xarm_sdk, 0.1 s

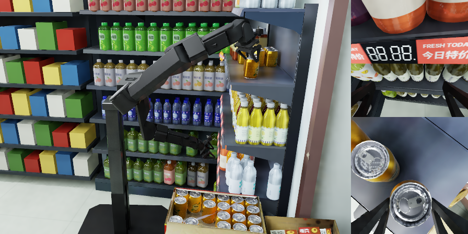R 719 -223 94, 41 27 -87, 55 -83 0, 60. L 613 277 -646, 86 9 -51, 0 -98 -18, 99. Base. Camera 405 -1657 324, -3 94 -34, 100 3 0
right.set_servo_cartesian([719.0, -223.0, 94.0, 179.8, -29.5, 33.6])
right.set_gripper_position(507)
left.set_servo_cartesian([613.3, 277.4, -645.6, -160.8, -57.5, -16.3])
left.set_gripper_position(845)
base.move(0.0, 0.0, 0.0)

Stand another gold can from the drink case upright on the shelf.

right.set_servo_cartesian([721.2, -223.1, 92.2, 180.1, -29.2, 33.5])
right.set_gripper_position(161)
left.set_servo_cartesian([612.6, 277.9, -645.8, -160.9, -57.3, -16.2])
left.set_gripper_position(844)
